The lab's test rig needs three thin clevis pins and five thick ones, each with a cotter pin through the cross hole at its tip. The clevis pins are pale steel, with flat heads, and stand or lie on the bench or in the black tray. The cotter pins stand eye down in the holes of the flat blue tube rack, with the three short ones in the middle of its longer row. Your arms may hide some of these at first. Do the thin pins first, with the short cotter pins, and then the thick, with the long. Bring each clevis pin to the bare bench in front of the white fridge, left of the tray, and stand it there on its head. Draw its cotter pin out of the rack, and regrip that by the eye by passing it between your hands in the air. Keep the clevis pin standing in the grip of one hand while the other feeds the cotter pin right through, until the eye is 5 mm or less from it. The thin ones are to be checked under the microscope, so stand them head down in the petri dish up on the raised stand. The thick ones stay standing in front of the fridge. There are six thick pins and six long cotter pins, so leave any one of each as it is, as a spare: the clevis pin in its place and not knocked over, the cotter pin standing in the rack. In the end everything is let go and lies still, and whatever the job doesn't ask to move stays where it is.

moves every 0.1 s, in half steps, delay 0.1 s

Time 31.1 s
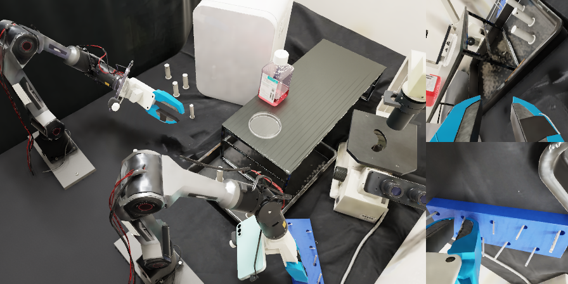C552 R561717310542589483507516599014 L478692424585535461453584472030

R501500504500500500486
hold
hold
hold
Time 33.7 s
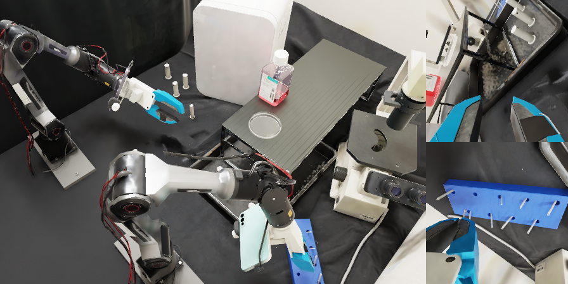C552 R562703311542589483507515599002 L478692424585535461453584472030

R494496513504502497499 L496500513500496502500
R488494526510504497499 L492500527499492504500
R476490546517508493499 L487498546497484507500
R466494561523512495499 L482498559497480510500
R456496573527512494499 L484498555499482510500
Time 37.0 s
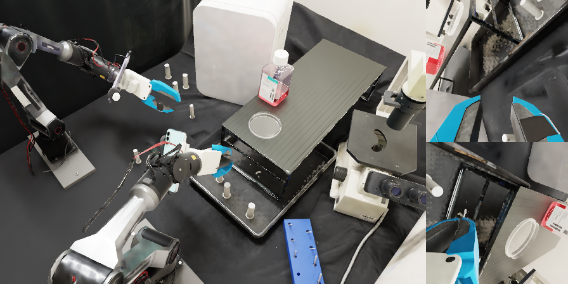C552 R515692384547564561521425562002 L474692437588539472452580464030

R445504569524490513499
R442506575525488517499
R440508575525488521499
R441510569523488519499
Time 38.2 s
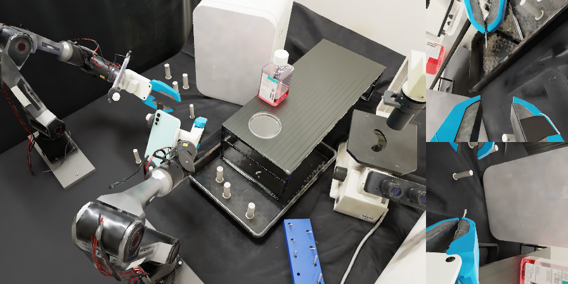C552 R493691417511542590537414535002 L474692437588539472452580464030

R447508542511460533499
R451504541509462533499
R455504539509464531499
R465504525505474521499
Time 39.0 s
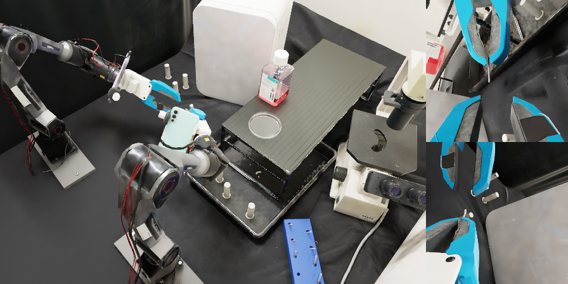C552 R485693429476533591546421541002 L474692437588539472452580464030

R481508511501492510499
R483510511501494508499
R482510513501494508499
R482508515501494506499
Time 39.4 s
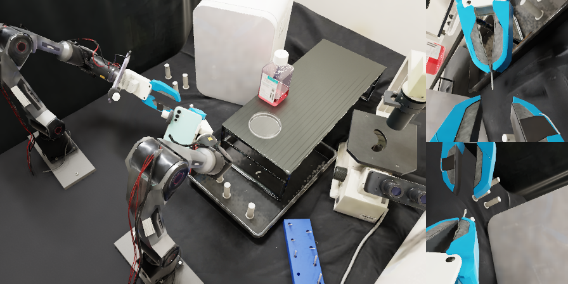C552 R484695430473533590548423542002 L474692437588539472452580464030

R484504514503494506499
R485502510503494506499
R487502506503496504499
R486500502
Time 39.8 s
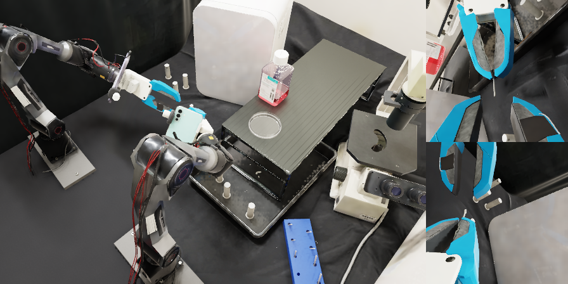C552 R484696432471532590548423543002 L474692437588539472452580464030

R488500502
R488500502
R488500500
R488500500
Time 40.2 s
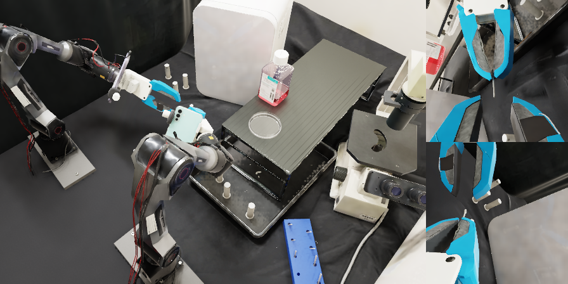C552 R483696432471531590548423542002 L474692437588539472452580464030

R492500499
R496502499
R498504498
hold
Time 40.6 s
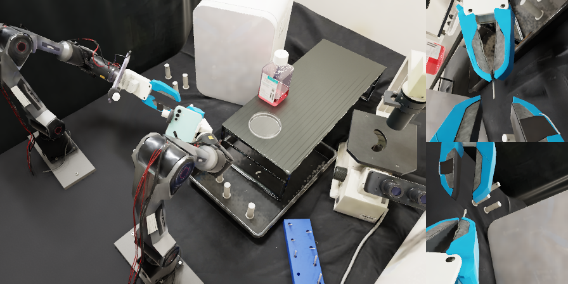C552 R482695433470531590548423542002 L474692437588539472452580464030

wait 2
L506500499498502498500
L512502498498504498500
L516504498495506497500
L518502495493508495500
L519500491493510495500
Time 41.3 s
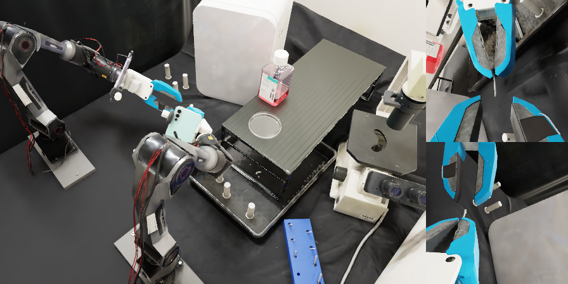C552 R482696432470531590548423542002 L476693439587539471452580464030

L515496490495508495500
L516494488495508495500
L516496488493508493500
L514494488493508495500
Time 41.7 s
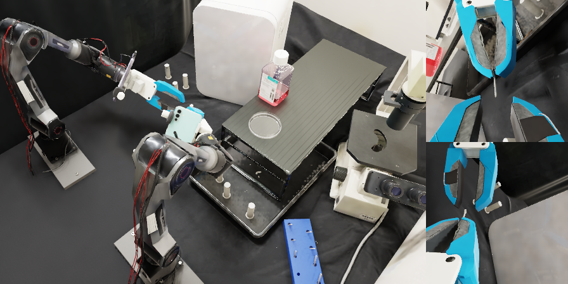C552 R482696432470531590548423542002 L478694438587538467452580465030

L508492489495504495500
L505490489495504497500
L502492488495504497500
L502492488495502497500
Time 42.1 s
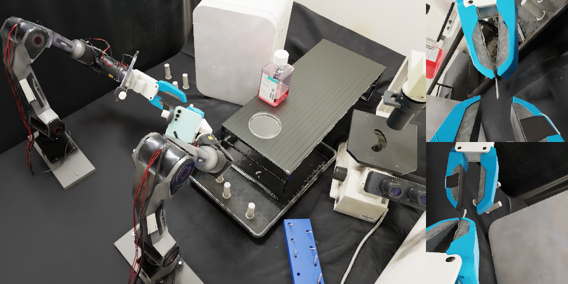C552 R482696432470531590548423542002 L479694439587537466452580465030

L502494488
L503496490
L501498492
L499500494
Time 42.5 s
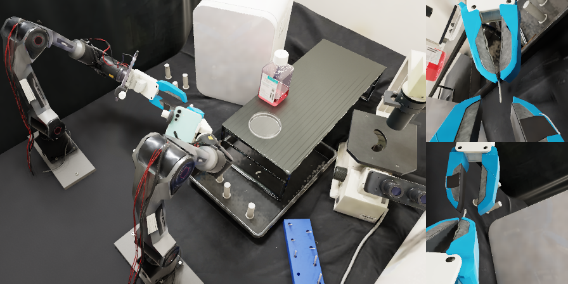C552 R482696432470531590548423542002 L480693438587535465453581464030

L497502496
hold
hold
hold
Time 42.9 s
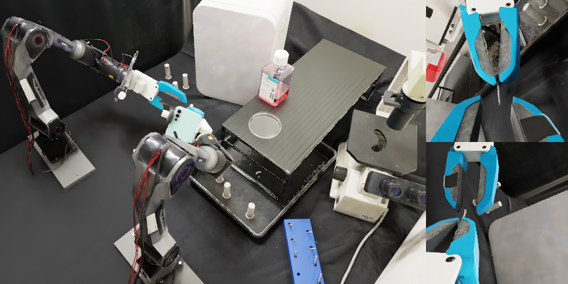C552 R482696432470531590548423542002 L479693437587535464453580464030

hold
L500502498
L499504494
L499502494
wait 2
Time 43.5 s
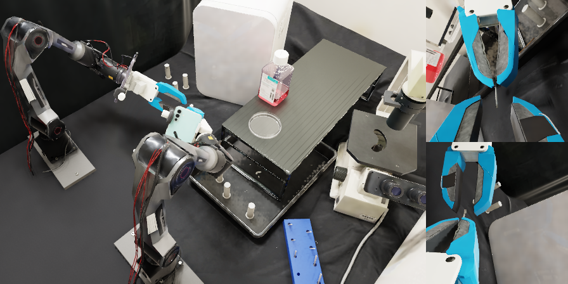C552 R482696432470531590548423542002 L479693436587534464453580463030

hold
hold
L500500502502500502470
L500500502502500502470
L501500504502500500485
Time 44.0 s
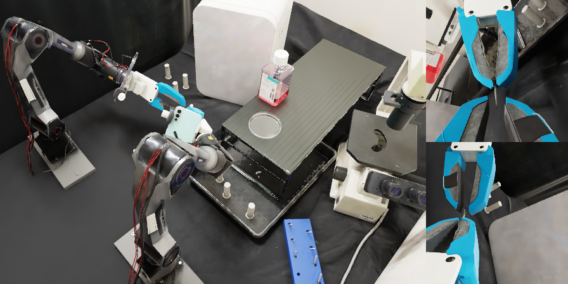C552 R482696432470531590548423542002 L479693436587534464453580463002

L501500504
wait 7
R500500500500500500527
R500500500500500500527
R500500500500500500518
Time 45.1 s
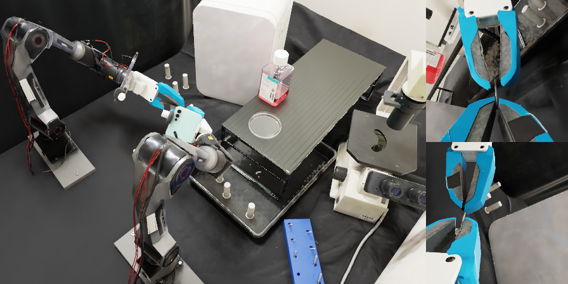C552 R482696432470531590548423542025 L479693436587535464453581464002

hold
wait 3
R505500491499502504500
R507498481497504508500
R508500483496508517500 L496502503496498503499
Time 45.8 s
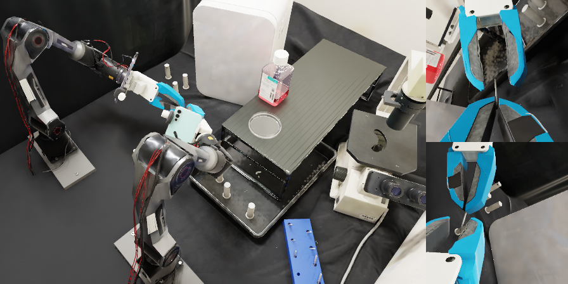C552 R483696431470531590550424543027 L479693436587535464453581464002

R508502487495512521500 L495504505492494503499
R506504497492516529500 L493508509485490506499
R509506507491520536500 L490510512479488509499
R509512517492524540500 L486514518471482512499
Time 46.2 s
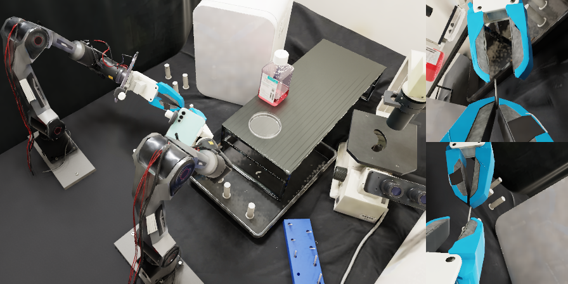C552 R483698430473531591563434541027 L479694437587535465453578459002

R507522523490524542500 L483518521468480513499
R506530527488526542500 L479522523464476515499
R506532529486526544500 L480522527460474516499
R505532532486528544500 L480524527458474516499
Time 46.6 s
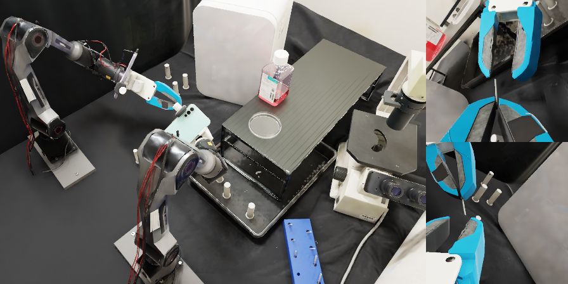C552 R483701434478530593581452534027 L476696442588536470453567442002

R505534534486528544500 L480524529458474514499
R505536538486528542500 L480526527458474514499
R508538539486528542500 L479528525456474515499
R508536541488528540500 L481528525455474513499
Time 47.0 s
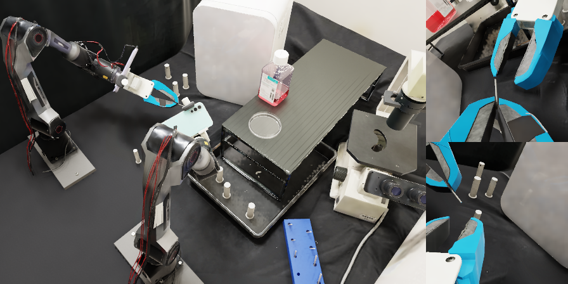C552 R482708439485534593594476524027 L473699447590536475458550424002

R509534545491528538500 L482530527453474513499
R508532543493524533500 L484532527453474513499
R508530541494520527500 L486532526455474513499
R506518529497514519500 L488524516467482509499
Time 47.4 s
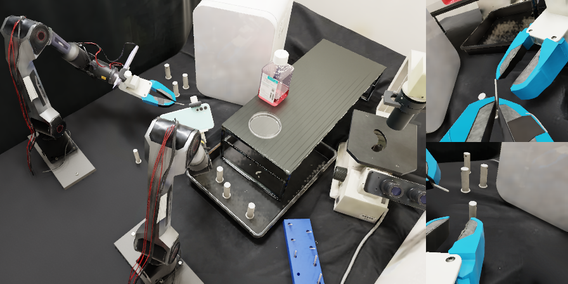C552 R482715445491537593599494512027 L470703452590537479466530411002

R506516527500510512500 L490524516469484509499
R504514526499508508500 L492524513471486506499
R501510524501506508500 L494522511473486506499
R501500518503502506500 L495518511477488505499
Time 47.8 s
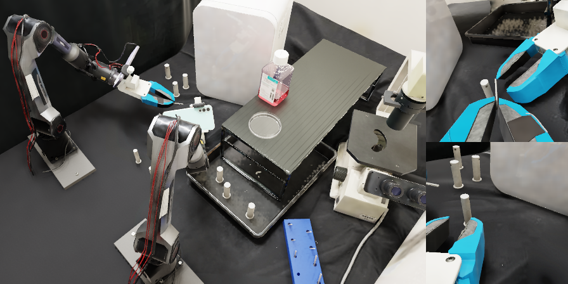C552 R482720448494539592600500507027 L469707454590538480472517405002

R502494512 L498516512479490505499
R501488510 L498518512479490505499
R499484510 L502520512480492505499
R499484510 L503520510482494505499
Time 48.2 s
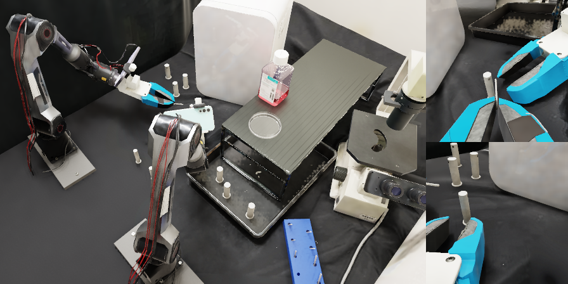C552 R482720448494539592600501506027 L469709456590539480476508403002

R499488508 L505520507484496504499
R499492504 L503514506488498502499
R498496502 L500510502492498501499
L500506498494498501499
